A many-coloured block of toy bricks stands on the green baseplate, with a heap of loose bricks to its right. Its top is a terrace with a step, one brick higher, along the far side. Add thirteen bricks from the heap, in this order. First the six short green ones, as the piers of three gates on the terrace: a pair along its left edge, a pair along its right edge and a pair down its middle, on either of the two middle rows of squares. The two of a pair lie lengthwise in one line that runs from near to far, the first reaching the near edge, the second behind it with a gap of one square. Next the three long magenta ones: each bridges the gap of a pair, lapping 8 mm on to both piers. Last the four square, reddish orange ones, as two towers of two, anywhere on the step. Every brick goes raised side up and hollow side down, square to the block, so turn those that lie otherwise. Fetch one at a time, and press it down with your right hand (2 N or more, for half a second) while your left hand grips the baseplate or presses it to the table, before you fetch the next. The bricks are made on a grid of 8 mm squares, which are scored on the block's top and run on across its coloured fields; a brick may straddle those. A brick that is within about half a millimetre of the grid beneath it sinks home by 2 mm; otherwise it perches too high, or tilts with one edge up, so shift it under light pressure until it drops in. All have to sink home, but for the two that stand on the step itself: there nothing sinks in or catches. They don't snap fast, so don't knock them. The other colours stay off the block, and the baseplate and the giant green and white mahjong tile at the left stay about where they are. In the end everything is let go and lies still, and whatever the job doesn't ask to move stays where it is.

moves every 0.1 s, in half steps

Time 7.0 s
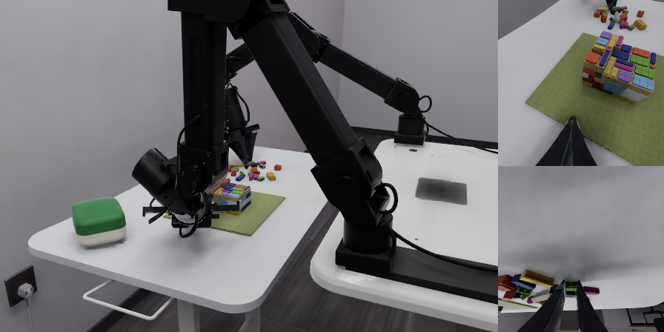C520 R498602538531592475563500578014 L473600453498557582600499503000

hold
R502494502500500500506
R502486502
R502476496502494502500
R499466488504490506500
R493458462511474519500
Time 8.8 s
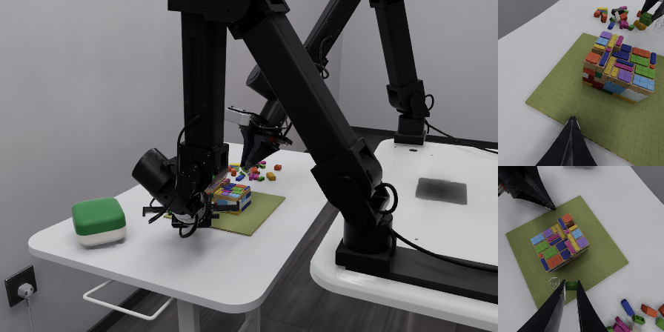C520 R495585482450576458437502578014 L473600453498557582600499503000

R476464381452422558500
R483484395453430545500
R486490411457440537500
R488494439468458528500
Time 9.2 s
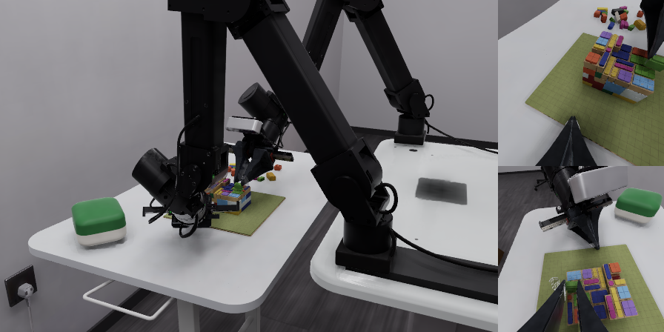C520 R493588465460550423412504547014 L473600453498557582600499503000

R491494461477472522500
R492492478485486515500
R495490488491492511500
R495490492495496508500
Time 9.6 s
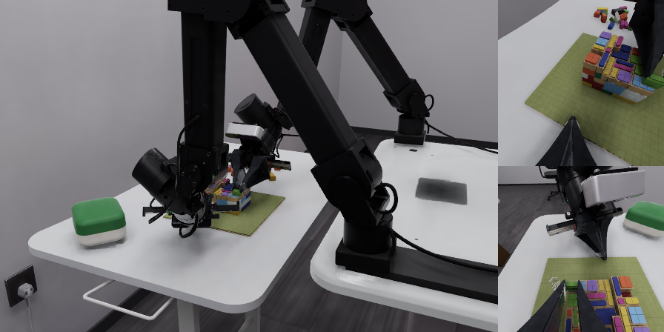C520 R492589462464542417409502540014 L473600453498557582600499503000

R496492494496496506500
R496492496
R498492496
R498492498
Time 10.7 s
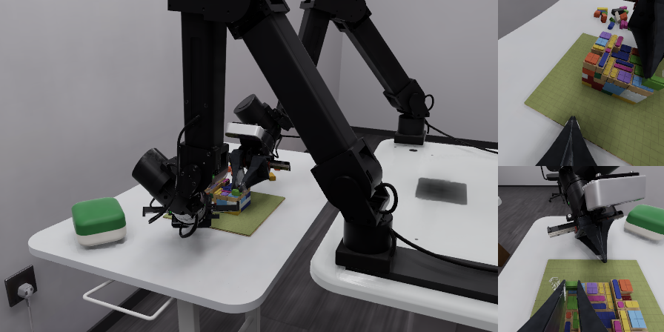C520 R492589461464540416408501539014 L473600453498557582600499503000

R498496498
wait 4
L500508500
R498500498 L500516500500502500500
R498504498 L500518498
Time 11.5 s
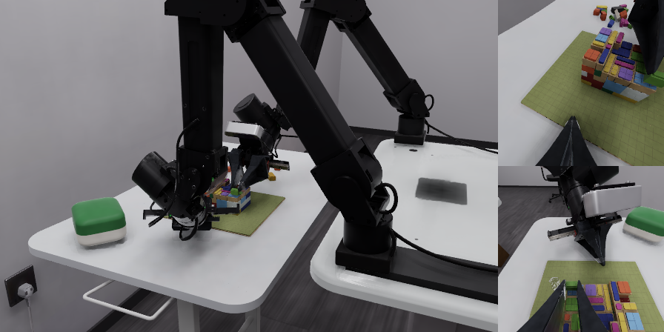C520 R491588461464540415408500539014 L473601453499556583600498502000

R500508498 L502518494496498500500
R502510498 L505522488490496497500
R502510500 L505528484485494493500
R502514502 L507526483487494493500
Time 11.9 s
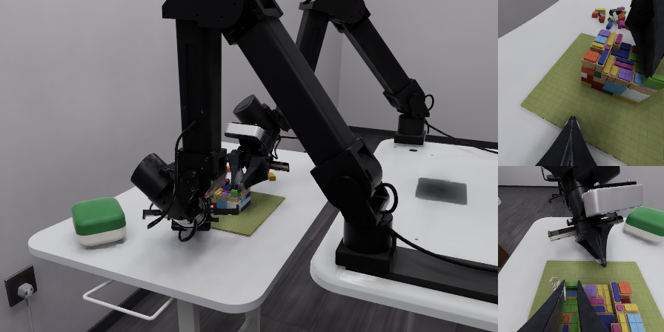C520 R491589461464539415408500539014 L473601454500555583600499501000

R504520502502502496500 L507526483488494495500
R506524506503502492500 L507526483488494495500
R511530507507504487500 L507526483487494493500
R511530507507504487500 L507526483487494493500
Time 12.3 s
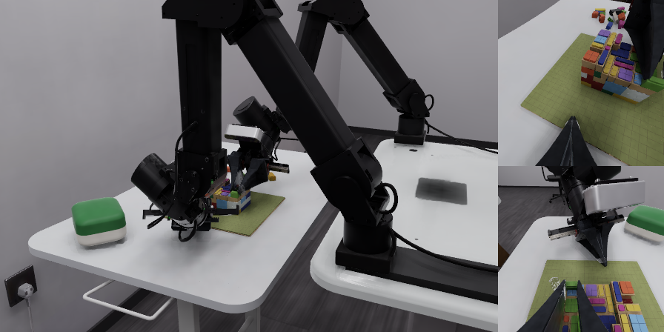C520 R491590460465539415408500539014 L473601454499555584600499501000

R509528507507504489500 L507526483487494493500
R509528507507504489500 L505524486488494495500
R509528507507504489500 L505524486488494495500
R509530509505504490500 L501516490492496497500
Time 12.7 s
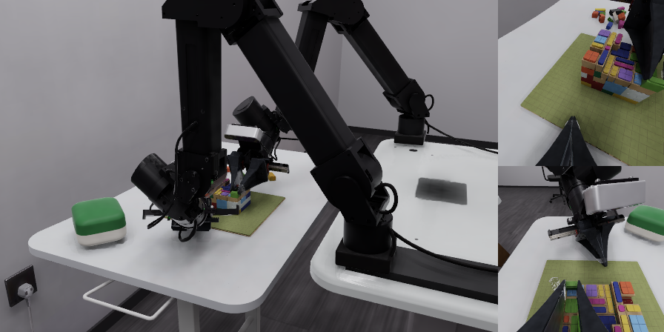C520 R491590460465539415408500538014 L473601454500555584600499501000

R509530509505504490500 L500506494496498500500
R506516504504502494500 L500500496
R500504502502502500500 L500494496498498500500
R498498500 L500492496
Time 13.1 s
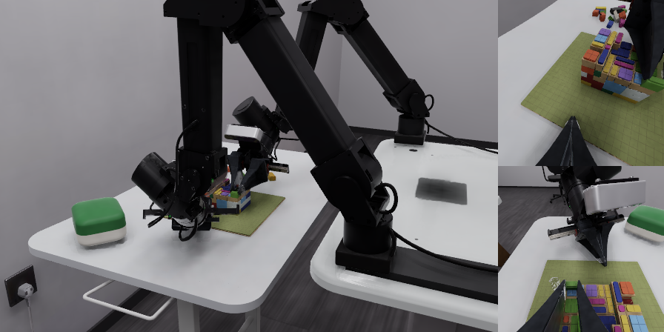C520 R491590460465539415408500538014 L473601453499556583600499502000

R498494500500500502500 L498492498
R500496500 L498492500
L498492502
L498492502
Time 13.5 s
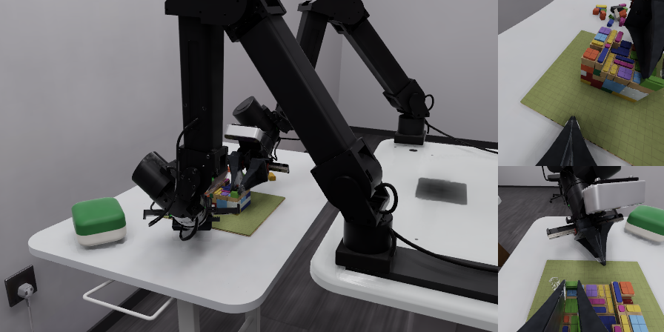C520 R491590460465539415408500538014 L473601453499557582600498503000

L496492502
L496492502
L496492502
L498494502
L498494502
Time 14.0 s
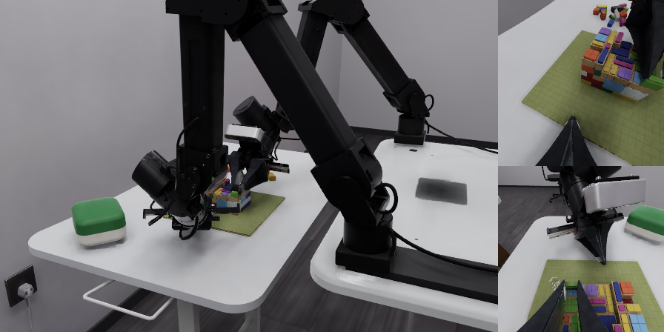C520 R491590460465539415408500538014 L473601453499557582600499503000

L498494502
L500496502
hold
hold
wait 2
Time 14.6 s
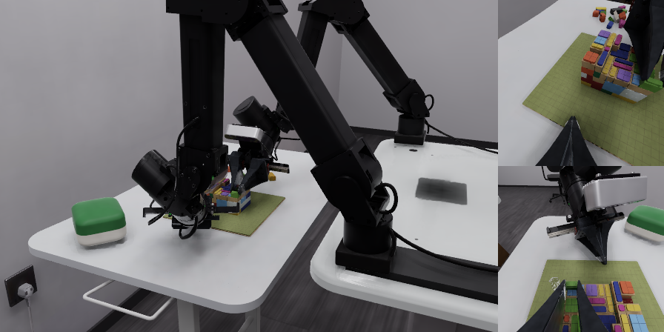C520 R491590460465540415408500538014 L473601453499556583600499502000

hold
R498498500500500500514
R498498500500500500507
R498492498
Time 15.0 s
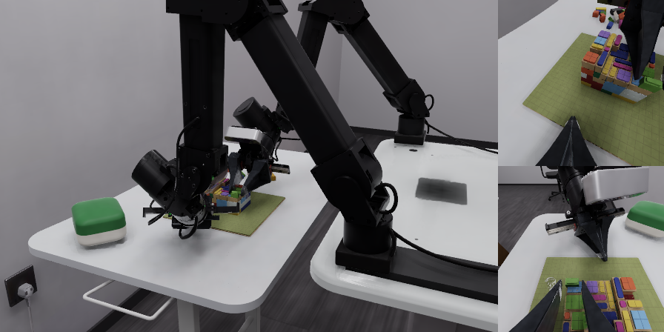C520 R492591461464541416408501539023 L473601453499556583600499502000

R496480496
R498474496
R498470496
R500472502500504502500
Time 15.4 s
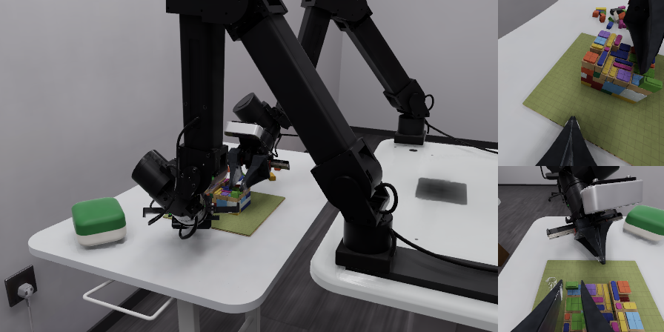C520 R492588461464541416408500540021 L473601453499556583600499502000

R502476506502510500500
R504480522510528495500
R507484536517544489500
R508492552525562480500
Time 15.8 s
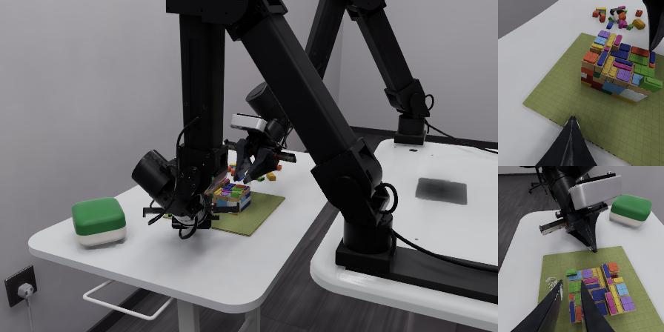C520 R494586467450552430418500558021 L473601453499556583600499502000

R508500564526574474500
R511510571524582466500
R513514573521584462500
R515518575515586459500
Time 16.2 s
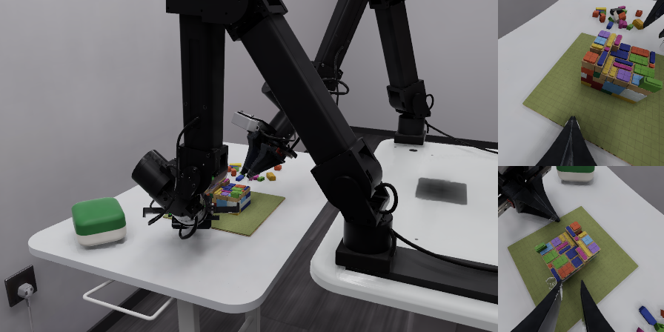C520 R497588480439573470456499590021 L473601453499556583600499502000

R515520575511586457500
R515520577505586456500
R519520577501586454500
R526526578493586452500
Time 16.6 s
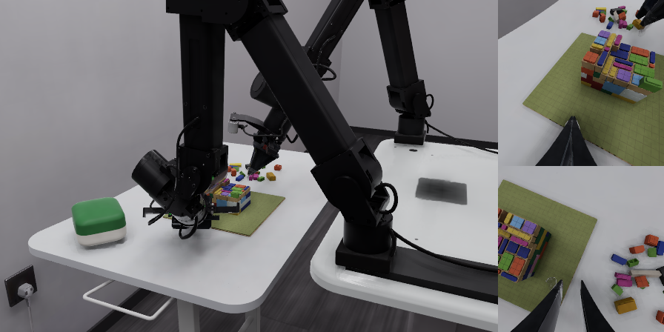C520 R500591494456590503507500600021 L473601453499556583600499502000

R528528580489588453500
R525524572483582457500
R524522562479576461500
R519516545482556471500
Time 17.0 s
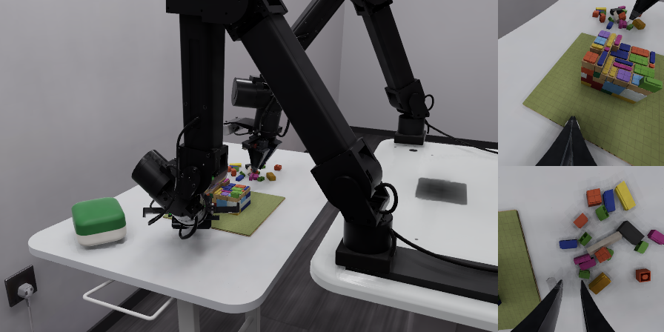C520 R504595508484598510555500584021 L473601453499556583600499502000

R514512529485540481500
R507504508489522491500
R500500498494510496500
R498498494
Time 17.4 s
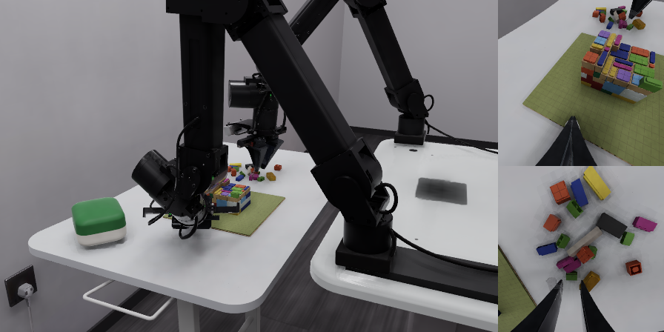C520 R505596511492599507565500576021 L473601453499556583600499502000

R498500496
R498500496
R498500496
hold
hold
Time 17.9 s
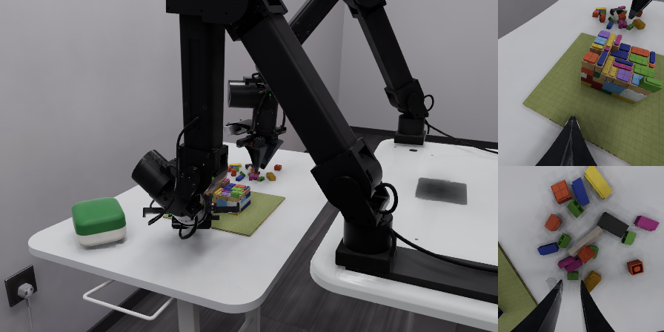C520 R505596511492599507566500575021 L473601453499556583600499502000

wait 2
R500502500489500487500
R500504502478500473500
R504504504467500462500
R508504503461498455500
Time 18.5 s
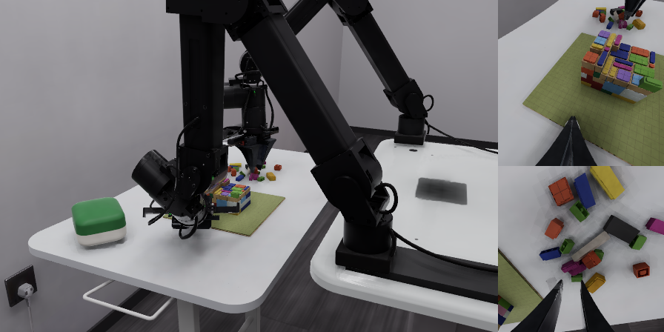C520 R503597511508599491567501574021 L473601453499556583600499502000

R512504499465496458500
R516500497472496466500
R516498495482496479500
R514500493491498491500
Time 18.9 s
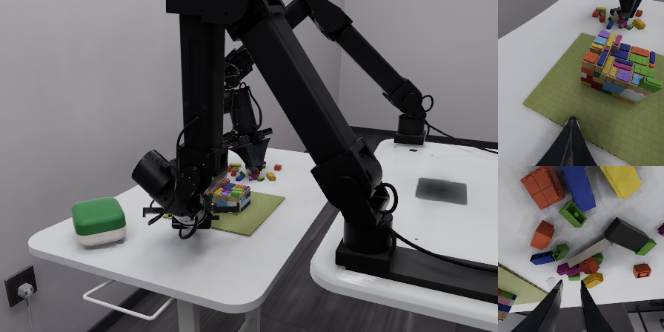C520 R504598511525594477567500574021 L473601453499556583600499502000

R510508493
R510516493
R510520493
R508520493
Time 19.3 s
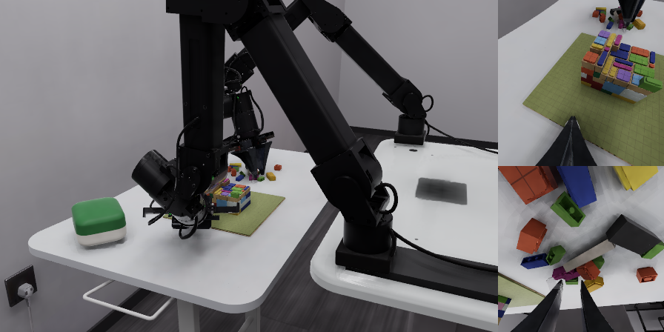C520 R505601511526594477567500574021 L473601453499556583600499502000

R504512494
R504506494
R504502496
R504502498
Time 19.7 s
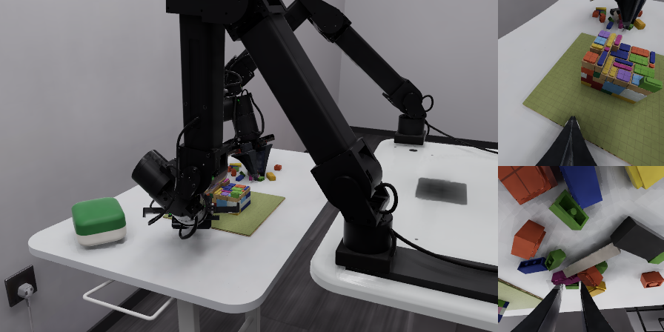C520 R505602510526594477567500574021 L473601453499556583600499502000

R504502498
R504500498
hold
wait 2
R502500500500500500488
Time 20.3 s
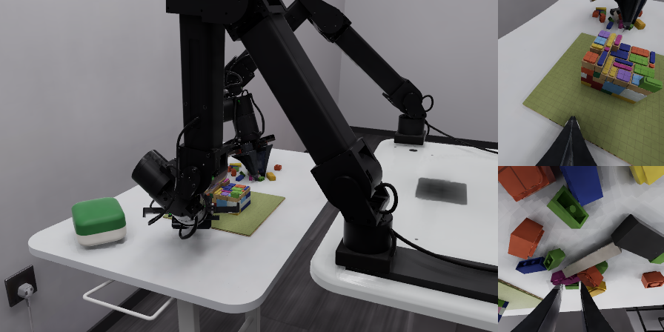C520 R506602510526594476567500574019 L473601453499556583600499502000

R500500500500500500488
R498500500500500500494
hold
hold
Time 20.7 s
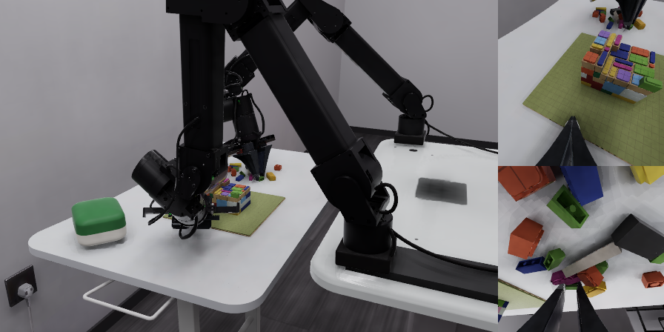C520 R506602510526594476567500574014 L473601453499556583600499502000

hold
R500492500500500500505
R502486500
R502478500502498502500
R498472498504496506500
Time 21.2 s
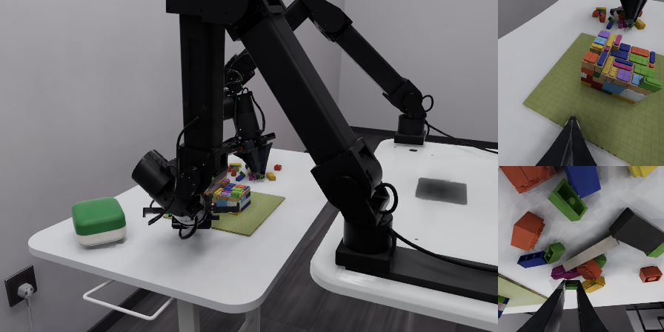C520 R506600510526594477567500575015 L473601453499556583600499502000

R498472494515488519500
R497478492524482528500
R487484489533474546500
R479488487538470559500
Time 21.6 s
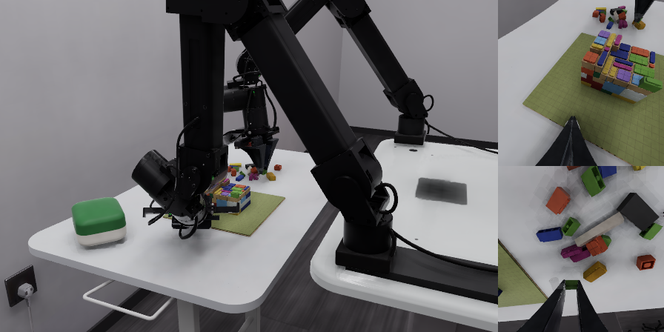C520 R507596507509599494556500583015 L473601453499556583600499502000

R475488488539468567500
R471486486537466572500
R467486488533466576500
R465482486530466578500
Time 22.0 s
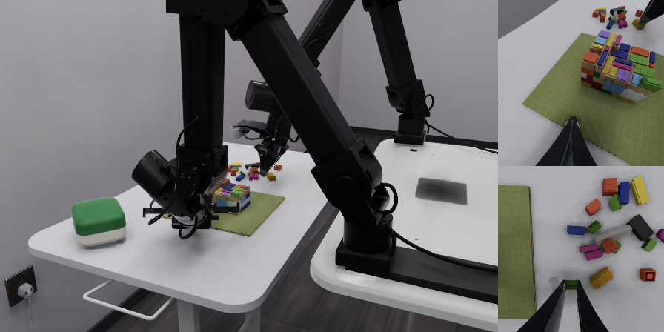C520 R507596504468594512534500594014 L473601453499556583600499502000

R465480486524466583500
R465474482520466585500
R463472483514468581500
R463468483510468580500
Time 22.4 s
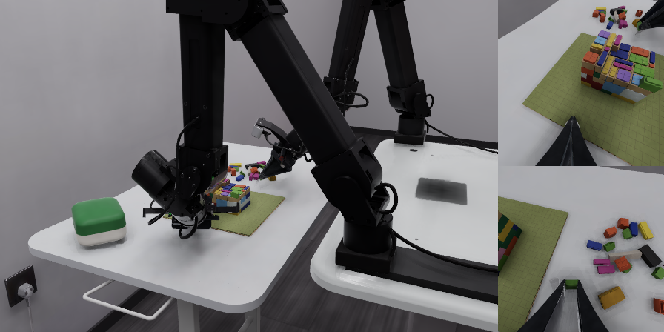C520 R505597501428569508511500599014 L473601453499556583600499502000

R469474488507476564500
R473472488502484552500
R479480489498492532500
R488490495499496518500
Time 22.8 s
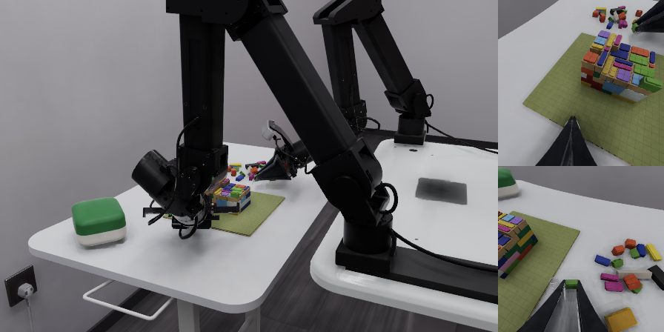C520 R502597499413550502502500600014 L473601453499556583600499502000

R492500499499498510500
R494506500500500506500
R494506500498500506500
R494506502498502506500
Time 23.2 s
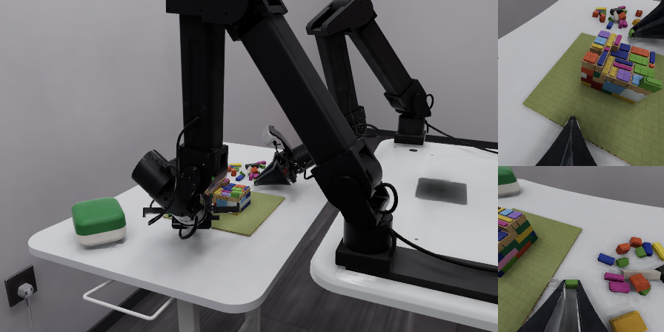C520 R502600499413549501501500600014 L473601453499556583600499502000

R494506502500502506500
R494504502500502506500
R496500504500502506500
R500504506
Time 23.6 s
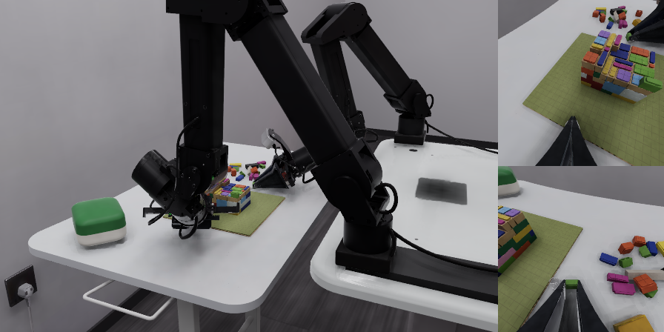C520 R501601498412547500501500600014 L473601453499556583600499502000

R500502506
R502502506
R502504506
R502502506
R502502506
R502502504
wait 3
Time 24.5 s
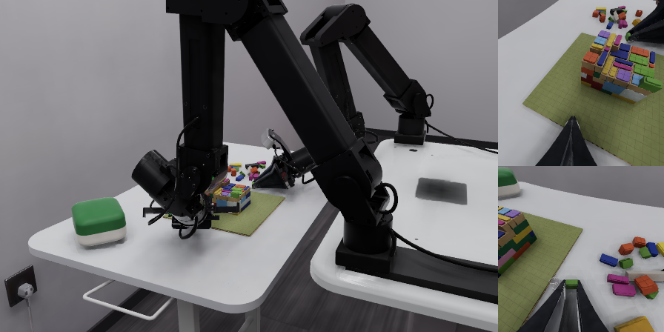C520 R501601498411546501501500600014 L473601453499556583600499502000

R502502502500500500514
R502502502500500500508
hold
hold
